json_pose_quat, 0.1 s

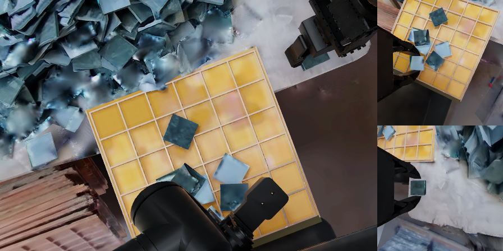R 367 -270 17, 2 2 -100, 6 -100 -2, 56. L 152 7 -13, 17 -6 -98, -91 -39 -13, 47. Camera 165 43 1002, 16 -6 -99, -37 -93 0
{"right": {"position": [0.367, -0.270, 0.017], "rotation": [0.011, -0.999, -0.032, -0.012], "gripper": 0.056}, "left": {"position": [0.152, 0.007, -0.013], "rotation": [0.024, -0.828, 0.554, -0.085], "gripper": 0.047}}

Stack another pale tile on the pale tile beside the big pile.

{"right": {"position": [0.364, -0.265, 0.029], "rotation": [0.012, -0.999, -0.034, -0.012], "gripper": 0.059}, "left": {"rotation": [0.024, -0.828, 0.554, -0.086], "gripper": 0.041}}
